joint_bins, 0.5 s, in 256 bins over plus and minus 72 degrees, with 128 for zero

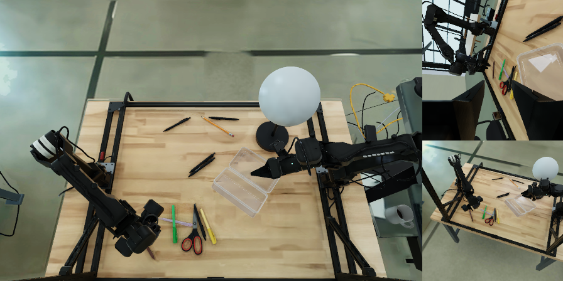R joints 3 54 33 -2 -5 72, -32 -128 226, -13 91 -39, 32 -34 -89, 36. L joints -44 89 53 -42 -4 -9, -198 242 75, -9 -20 -98, 83 -56 4, 37. Camera -284 14 1024, 42 0 -91, 0 -100 0

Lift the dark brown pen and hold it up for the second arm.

124 141 137 124 118 145 114 119 158 155 113 134 144 114
